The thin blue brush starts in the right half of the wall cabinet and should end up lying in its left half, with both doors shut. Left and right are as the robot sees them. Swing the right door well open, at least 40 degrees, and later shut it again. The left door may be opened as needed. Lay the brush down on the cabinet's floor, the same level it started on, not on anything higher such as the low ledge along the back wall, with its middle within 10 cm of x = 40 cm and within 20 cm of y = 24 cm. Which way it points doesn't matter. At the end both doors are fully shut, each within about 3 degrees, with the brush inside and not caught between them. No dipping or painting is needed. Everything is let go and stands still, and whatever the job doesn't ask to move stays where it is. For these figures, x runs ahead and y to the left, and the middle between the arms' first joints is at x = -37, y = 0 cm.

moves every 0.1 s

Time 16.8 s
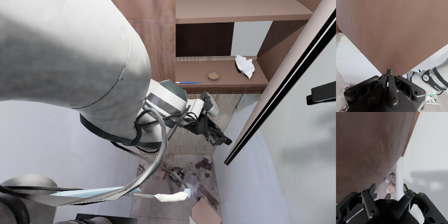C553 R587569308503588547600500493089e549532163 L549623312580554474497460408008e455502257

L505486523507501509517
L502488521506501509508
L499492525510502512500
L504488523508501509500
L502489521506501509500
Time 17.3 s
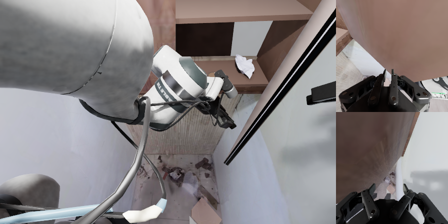C553 R587569308503588547600500493089e549532163 L551617324569570481500474404021e453501256

L495496528509501512500
L500492525507500510500
L499495522505501510500
L490503528507501513500
L495496527506500511500
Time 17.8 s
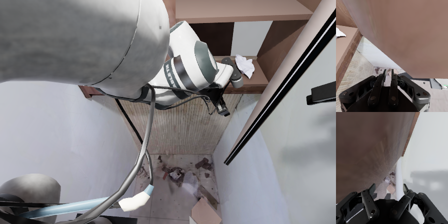C553 R587569308503588547600500493089e549532163 L549615338554584491503488401021e457502256

L496498523505501510500
L489504528506501513500
L491502528505500512500
L493501524504500511500
L488504528506501513500e514509508
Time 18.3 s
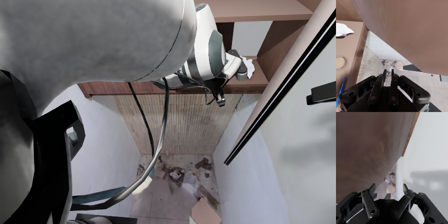C553 R587569308503588547600500493089e549532163 L546617351537593499503498400021e465506257

L488504527505500512500e512508508
L490503525504500511500
L486505528505500513500
L488506526504500512500
L490505525504500512500
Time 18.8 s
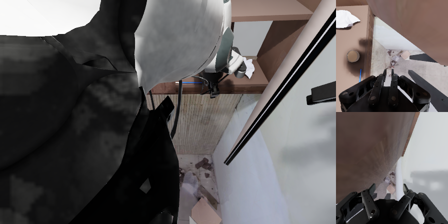C553 R587569308503588547600500493089e549532163 L540620364517598508501508400021e474512261

L485506529504500513500
L486505527504499512500
L489506526504499512500
L485506528505500513500
L488504522503500510500e511514511
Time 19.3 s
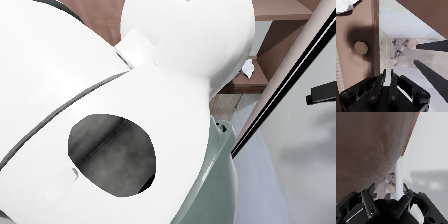C553 R587569308503588547600500493089e549532163 L534623376497599515499515401021e483521264

L491504520503499509500
L487503523503499511500
L485506527504499512500
L489508526504500511500
L489503522504500510500
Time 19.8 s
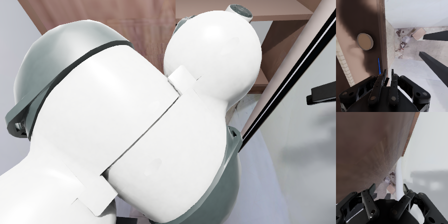C553 R587569308503588547600500493089e549532163 L529627388480596522495521402021e489531270

L489501520503499509500
L490502519503499508500
L490503518503500507500
L494500511502500505500
L495499508501499504500
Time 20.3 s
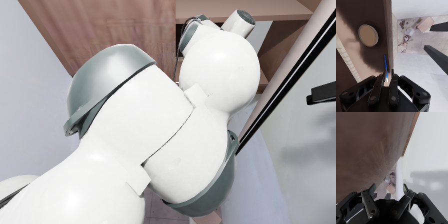C553 R587569308503588547600500493089e549532163 L525629396468591526492525403021e493539274

L495499508501499504500
L495500510501499504500
L496501507
L496499506501500502500e498501505
L495499506501500503500
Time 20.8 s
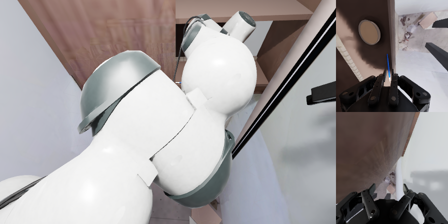C553 R587569308503588547600500493089e549532163 L523630400464589527491526404021e494542276

L496500507502500503500
L496500506
L497499504
L498498503
L499498502
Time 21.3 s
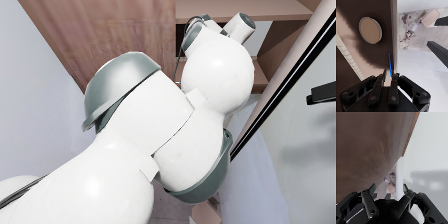C553 R587569308503588547600500493089e549532163 L522630401462588528490527404021e494543277

L499499501
L498499501
L498499501
L498499501
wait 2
L498501501
L496503502499500501500
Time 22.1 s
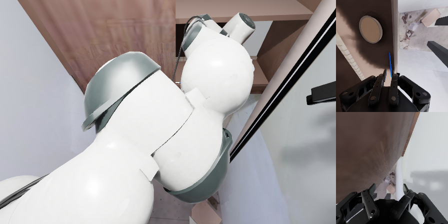C553 R587569308503588547600500493089e549532163 L522630402462588528491527404021e494544278

L496503502
L497505502
L497505502499500500500
L498504502
L499505502
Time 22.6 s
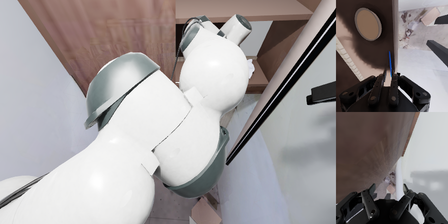C553 R587569308503588547600500493089e549532163 L520632403461588527491526404021e493545279

L501506500
L501507499
L501506500
L501505500
L501506500
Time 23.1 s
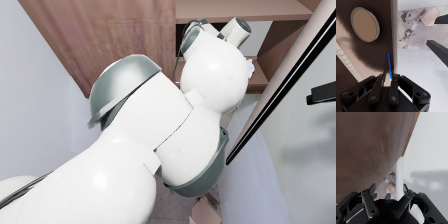C553 R587569308503588547600500493089e549532163 L520634402461588527490525404021e494546279

L501507500
L501507501
L500500500
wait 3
L500502500
L500504500
L500505500
L500507500
L500507500
L500506500
L500506500
L500507500
L500507500
L500506500
L500506500
L500507500
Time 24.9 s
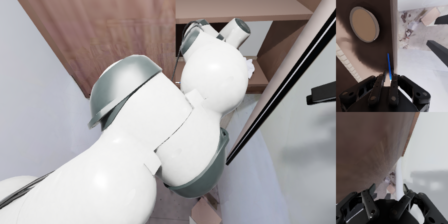C553 R587569308503588547600500493089e549532163 L520634402461588527491525404021e494546279

L500507500500500500480
L500506500500500500480
L500506500500500500483
L501502500500500500493
hold
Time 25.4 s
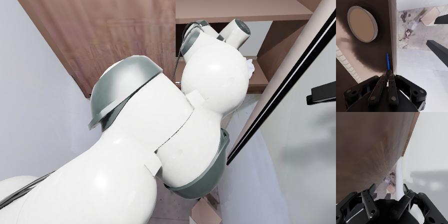C553 R587569308503588547600500493089e549532163 L520635402461588527491525404004e494546279

hold
hold
hold
hold
L501502501
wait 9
L499493503502499500496
L498485504504499500496
L493483514511496500496
L489487521516493501496
L486496526518492501496
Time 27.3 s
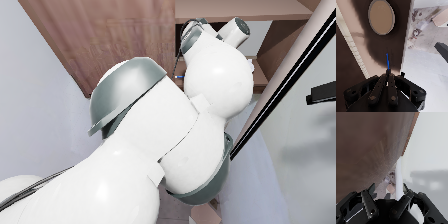C553 R587569308503588547600500493089e549532163 L517630409459583538498541409004e495546277

L486498526518492501496
L484496524517491502496
L481495522516489503496
L479498520514487503496
L478498518513486503496
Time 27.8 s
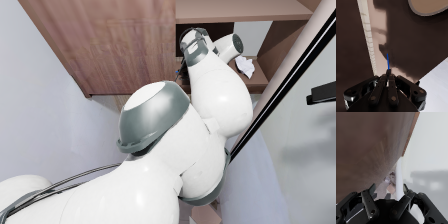C553 R587569308503588547600500493089e549532163 L507630420447568551513565425004e499557277

L478497514510486503496
L480497512508486503496e494518518
L482498510507487503496e492516519
L484498510506489503496
L491499505503494502496
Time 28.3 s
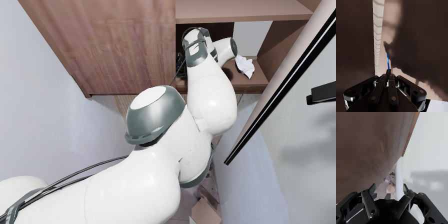C553 R587569308503588547600500493089e549532163 L497631426434560546525575439004e497566285

L493499503502495501496
L493498502503495501496
L492499504503495501496
L495500503502497501496
L496500501
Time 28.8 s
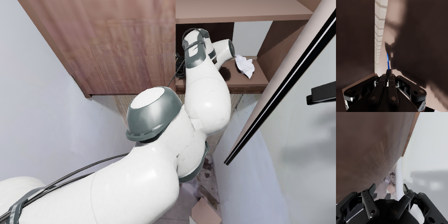C553 R587569308503588547600500493089e549532163 L493632427431557544528577443004e495569288

L496500500
L495503500
L496503501
hold
hold
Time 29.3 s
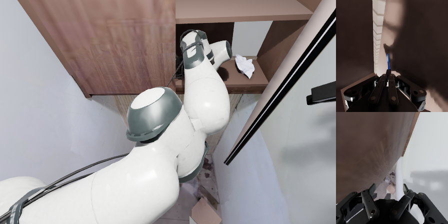C553 R587569308503588547600500493089e549532163 L491633427430557543528577443004e495569288

L501498500
L501498500
L501498500
hold
L500499499500499500514
L499499500500499500512
L500499500500500500511
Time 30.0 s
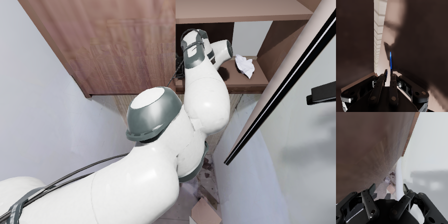C553 R587569308503588547600500493089e549532163 L491632427430557543529578444016e495569288

L500499500
L506496494
L512494488
L519494486499501497500
L520496487498503494500
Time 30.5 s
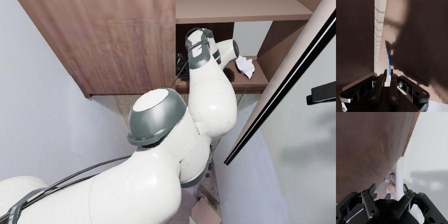C553 R587569308503588547600500493089e549532163 L497631423432559544530576443017e497567285

L518499491498504492500
L514500492498504493500
L510502494498502496500
L508502496498502497500
L508501497499502497500
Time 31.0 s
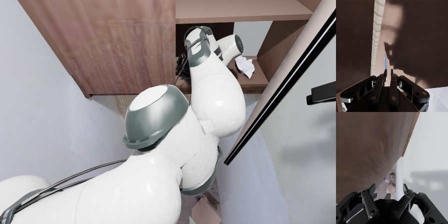C553 R587569308503588547600500493089e549532163 L504630420440566545533572439017e498561281

L509500496499502496500
L506500496499501497500
L505500497499501497500
L505501498499502497500
L507501497499502497500
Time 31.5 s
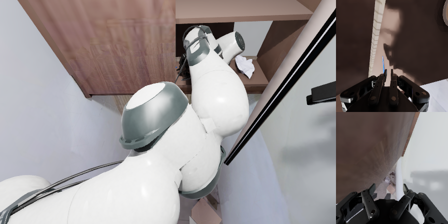C553 R587569308503588547600500493089e549532163 L507630419445570546535569437017e498558279

L506500497
L504500498
hold
hold
hold
L503500491497503498500
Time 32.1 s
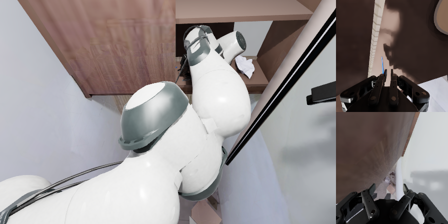C553 R587569308503588547600500493089e549532163 L509630418446571546535568436017e499557278

L507500482496506498500
L508499475495508497500
L507500473495508498500
R495499503500504506500 L505501473495508498500
R491499506500509511500 L504501472494508497500
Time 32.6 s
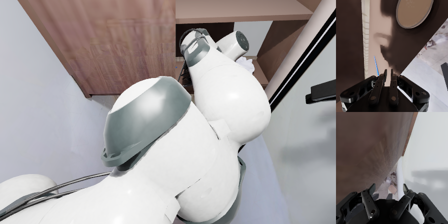C553 R586569308501588547599506488089e549531164 L513630406456578545529560425017e499546268

R489498509500510513500 L503502467493509497500
R489498509500510512500 L501503465493509498500
R488498509500509512500 L498505464493508498500
R488498509500509512500 L496506463493507498500e484468485
R493498506500506507500 L496503477495504499500e487478493
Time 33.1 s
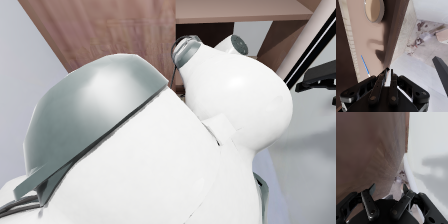C553 R580568313490587548592526472089e550527167 L513632388464585540520548415017e494532259

R494498506500506507500 L491503481496504498500
R491498507500509510500 L488505478495504498500
R489499509501505507500 L481509470494504496500
R490500509 L476505473495504495500
R488500508500502501500 L470505480496503495500
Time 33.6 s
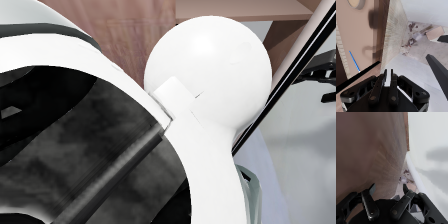C553 R576567316485585550587535465089e551525168 L504635377471590534518539410017e486521256

R486500509499504502500 L469506481496502495500
R491500507 L480503488498501497500
R490500507499502502500 L479503490498501497500
R488500509499503503500 L474504488498501496500e476483504
R488500508499502502500 L475504489498501496500e475483505
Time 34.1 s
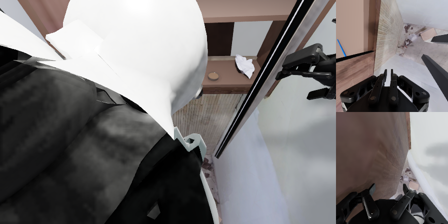C553 R570568320485586549584538460089e551522171 L491637371478593529520534408017e476513256

R487500511499503502500 L476502492498501496500
R484499513499504504500 L478503493498500497500
R478499520499505504500 L476506491498500497500
R476500523498506504500 L476504493499500496500
R477500524498507504500 L481502494499500497500
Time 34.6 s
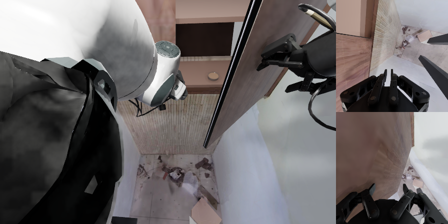C553 R561568328483586549577542452089e552516177 L479638368484595526522529407017e466507259

R479499523498507505500 L484503494499500497500
R480499525499507505500 L487502495
R479500527499508504500 L487502496499501498500
R479500529499509503500 L489502496499501498500
R479500530499509503500 L490502496
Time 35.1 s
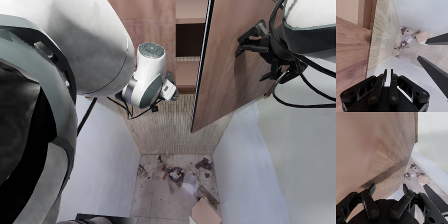C553 R550568341484586549566546441089e551508189 L472639366487596524524527407017e460504260

R481500530499510504500 L492502497499500498500
R483500530499510504500 L493502496
R484500531499510503500 L493501497
R484500532499510503500 L493501497500500499500
R485500533499510503500 L494501497
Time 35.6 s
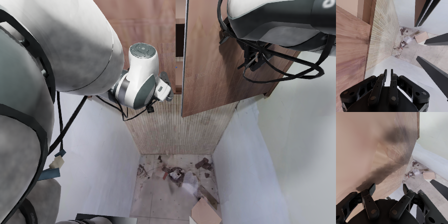C553 R542568356487585550551549429089e548501204 L468640365488597523525525407017e457503260

R487500533499510503500 L494501497499501499500
R490500530499510502500 L495501497e490497503
R492500528499509501500 L495501498500500498500
R492500525499508501500 L495502497
R493500524500507502500 L495502497
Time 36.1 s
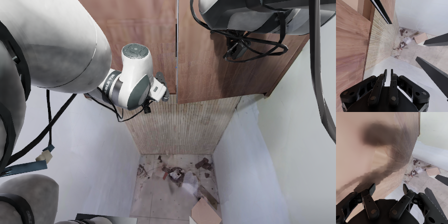C553 R537568370492586551537550422089e545497218 L465640364490597523526525407017e453502261

R495501521500507502500 L496502497499501500500
R495501519500506502500 L497500498
R495501518499506501500 L496501498
R496500517499506501500 L497501498500500499500
R499501510499504500500 L497501498
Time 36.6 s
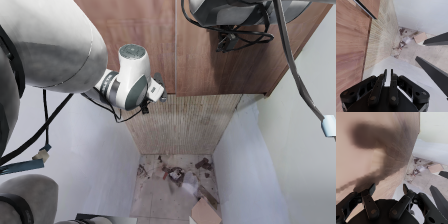C553 R535568379495586551527551418089e545496227 L463640364491597522526524406017e452502262

R499501508500503501500 L498501498
R499500507500503501500 L498501498
R498501509500503501500 L498501498500501499500
R499501506
R500501506 L498500498
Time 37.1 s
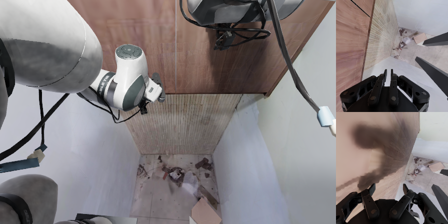C553 R534568382496585552523551417089e545496231 L462640363492597522526523406017e451502262

R500501507 L497501498
R500501506 L498501498
R500501505 L497501498499500499500
R500500503 L497501498
R500501503 L498501498
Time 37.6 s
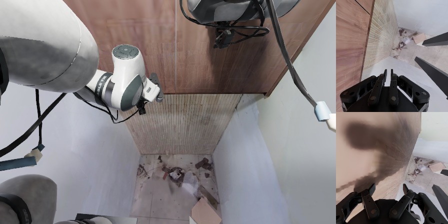C553 R534567384496585552523551417089e546496232 L461641363492597521526522406017e450501262

R500502502
L502501498
hold
hold
R502501489 L500500499500500500540
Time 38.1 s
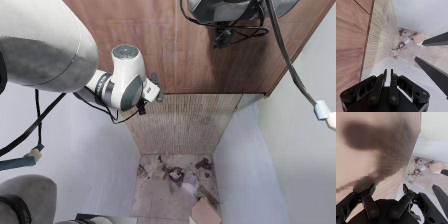C553 R534568384496586552523551417089e546496232 L461641363493597521526522406018e450501262

R503500477 L500500500500500500540
R504500469 L500500500500500500540
R502499470 L500500500500500500540
R502501476 L500500500500500500540
R503501479 L500500500500500500540
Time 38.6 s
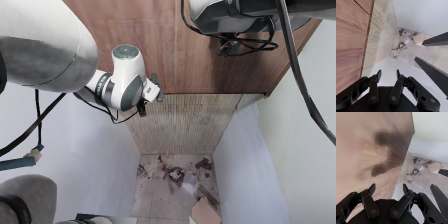C553 R536568372497585552523551417089e543497220 L461641363493597521526522406058e450501262

R502500480 L500500500500500500535
R502501482 L500500500500500500526
R501501488 L500500500500500500518
R501501490 L500500500500500500509
R500500491
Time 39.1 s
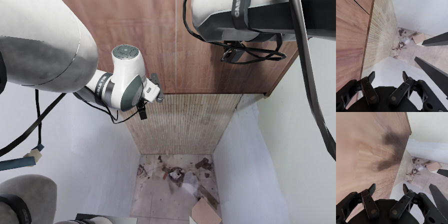C553 R537568365497585552523551417089e542498213 L461641363493597521526522406089e450501262

R501500489
R500500492
R500500493
R500501493
R501500490
